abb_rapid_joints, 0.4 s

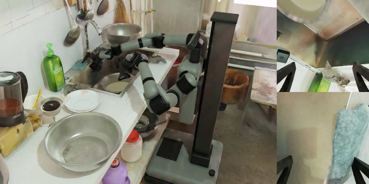R joints -82 1 -74 -43 3 16 -30, 699 17 701, 72 20 -67, 64 19 74, 90. L joints 48 113 114 -136 19 2 -83, 397 151 788, 58 0 -81, -51 77 -37, 89. Camera -237 1417 1618, 31 -77 -56, -93 -37 0
T_ROB_R: MoveAbsJ [-82.3,1.5,-74.4,-42.8,3.1,15.6,-29.7], vmax, fine, tool0;
T_ROB_R: g_MoveTo 89.7;
T_ROB_L: MoveAbsJ [47.7,113.0,114.0,-135.6,18.9,1.8,-83.4], vmax, fine, tool0;
T_ROB_L: g_MoveTo 89.1;

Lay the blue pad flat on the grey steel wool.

T_ROB_R: MoveAbsJ [-81.1,-2.7,-72.0,-38.4,0.3,15.2,-30.5], vmax, fine, tool0;
T_ROB_R: g_MoveTo 90.0;
